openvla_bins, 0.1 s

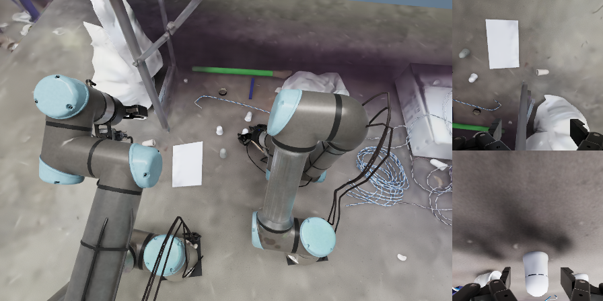R 91 -90 1157, -44 -23 87, -80 54 -27, 66. L -298 -103 720, -4 -3 100, -100 9 -4, 88. Camera 1007, -2 -47 -88

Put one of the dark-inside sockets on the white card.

128 128 128 128 128 128 76 128 128 128 128 128 128 255
